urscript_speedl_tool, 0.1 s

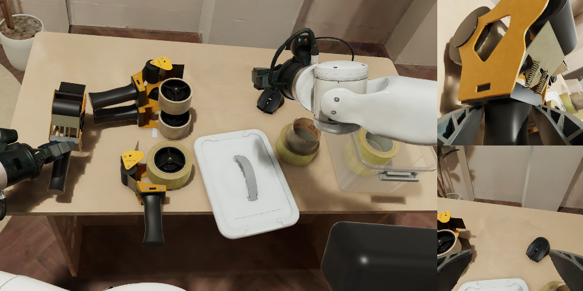R 220 554 598, -14 60 79, 97 -6 22, 85. L -214 779 499, 63 37 68, 63 -76 -16, 45. Camera 853, 14 81 57, 99 -17 0

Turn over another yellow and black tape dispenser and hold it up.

speedl(in_tool([0.000, 0.000, 0.000, 0.00, 0.00, 0.00]), a=5) # right
rq_move(0) # right
speedl(in_tool([-0.009, 0.001, 0.010, -0.03, 0.02, -0.02]), a=5) # left
rq_move(255) # left
